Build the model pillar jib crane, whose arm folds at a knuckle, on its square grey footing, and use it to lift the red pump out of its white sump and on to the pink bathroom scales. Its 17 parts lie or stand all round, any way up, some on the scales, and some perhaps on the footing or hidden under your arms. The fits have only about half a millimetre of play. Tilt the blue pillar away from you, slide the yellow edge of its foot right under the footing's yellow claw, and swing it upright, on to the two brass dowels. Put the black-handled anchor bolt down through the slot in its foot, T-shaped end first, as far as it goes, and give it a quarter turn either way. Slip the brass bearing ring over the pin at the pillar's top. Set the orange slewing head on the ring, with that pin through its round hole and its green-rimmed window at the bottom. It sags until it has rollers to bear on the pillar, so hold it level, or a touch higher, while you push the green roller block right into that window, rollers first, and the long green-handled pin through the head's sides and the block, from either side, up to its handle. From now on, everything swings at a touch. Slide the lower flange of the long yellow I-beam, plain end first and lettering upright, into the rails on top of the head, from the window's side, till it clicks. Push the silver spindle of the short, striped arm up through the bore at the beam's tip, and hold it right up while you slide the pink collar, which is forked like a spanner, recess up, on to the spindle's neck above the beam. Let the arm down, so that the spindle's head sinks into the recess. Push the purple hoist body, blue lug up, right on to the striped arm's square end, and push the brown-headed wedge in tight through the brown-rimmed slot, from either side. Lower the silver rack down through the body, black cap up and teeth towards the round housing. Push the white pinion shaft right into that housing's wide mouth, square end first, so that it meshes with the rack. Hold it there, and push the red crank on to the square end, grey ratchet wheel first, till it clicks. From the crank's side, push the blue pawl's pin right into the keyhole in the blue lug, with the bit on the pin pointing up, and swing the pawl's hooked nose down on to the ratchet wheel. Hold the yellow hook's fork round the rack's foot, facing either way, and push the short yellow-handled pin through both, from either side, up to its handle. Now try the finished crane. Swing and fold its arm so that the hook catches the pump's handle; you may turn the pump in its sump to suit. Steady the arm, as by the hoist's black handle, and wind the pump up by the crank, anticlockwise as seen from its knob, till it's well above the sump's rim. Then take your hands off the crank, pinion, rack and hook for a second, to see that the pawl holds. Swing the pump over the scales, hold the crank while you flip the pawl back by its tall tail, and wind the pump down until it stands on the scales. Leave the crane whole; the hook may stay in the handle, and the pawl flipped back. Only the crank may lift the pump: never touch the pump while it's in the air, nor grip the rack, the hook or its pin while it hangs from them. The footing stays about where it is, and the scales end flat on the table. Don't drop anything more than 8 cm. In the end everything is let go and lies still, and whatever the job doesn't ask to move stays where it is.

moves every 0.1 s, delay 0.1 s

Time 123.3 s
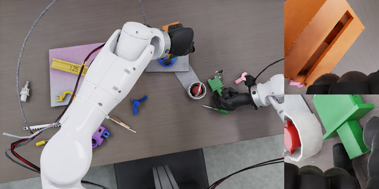C586 R576789271485595528590501545027e631703205 L527729308493598520595501531052e458664225

R501503500500500500493e500496504
Re501495503
hold
hold
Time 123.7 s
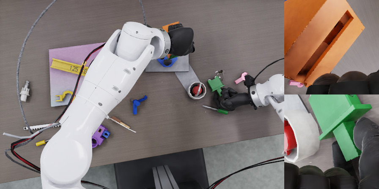C586 R576790271484595528589502545018e630703207 L527729308493598520595501531052e458664225

hold
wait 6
R500500500500500500484
R500500500500500500484
R500500500500500500491
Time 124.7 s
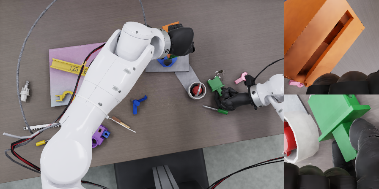C586 R576790271484595528589501545013e630703207 L527729308493598520595501531052e458664225

R499500500500500500491
R499500500500500500491
R500497500
R500494500
R500488500
R499483500
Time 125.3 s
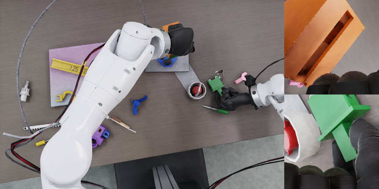C586 R576788271485595528589501545013e631702206 L527729308493598520595501531052e458664225

R499478502
R499475502
R499483502
R500493501
